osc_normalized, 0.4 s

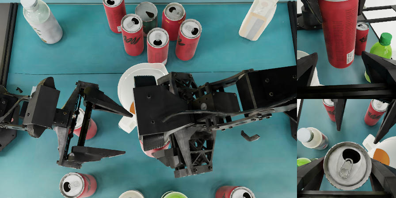R -84 1 311, -9 57 -82, 99 17 0, 55. L -73 58 274, -16 -97 -21, -99 16 1, 64. Camera -165 6 807, 28 1 -96, 0 -100 -1

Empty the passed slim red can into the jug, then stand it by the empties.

[0.000, 0.000, 0.000, 0.000, 0.000, 0.000, -0.33, -0.043, -0.252, -0.019, -0.002, 0.002, -0.002, -1.00]
